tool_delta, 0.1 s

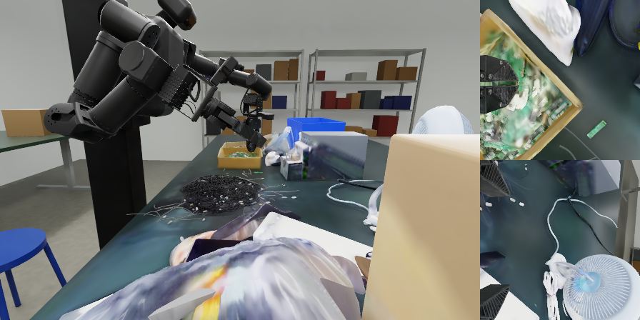R 60 109 612, 80 57 18, 22 -1 -97, 108. L 60 243 1217, -2 100 0, -74 -1 -68, 7. Camera 323, 0 24 97, 100 0 0

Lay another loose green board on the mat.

L527503486501501490495
